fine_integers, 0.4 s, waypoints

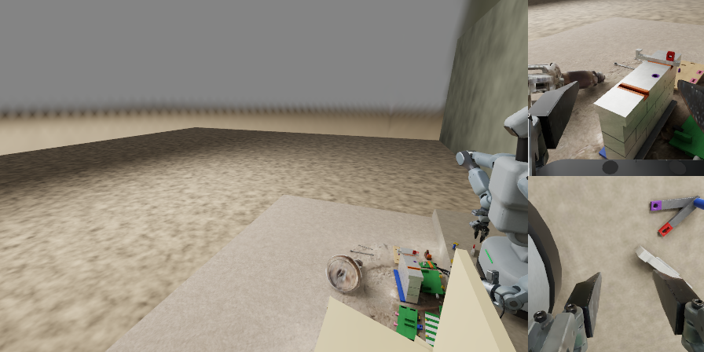R 16 -338 268, 1 -10 -99, 47 -88 10, 45. L 289 285 341, 69 -71 -16, -72 -69 -6, 81. Camera 602 1836 1219, 44 -86 -28, -89 -45 0
1595,-33750,26806,29486,7350,-273,4540,28862,28508,34074,19019,-8656,16586,8072

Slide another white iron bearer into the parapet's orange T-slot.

-2192,-42547,22188,28547,13430,1321,4485,28862,28504,34073,19027,-8647,16579,8002
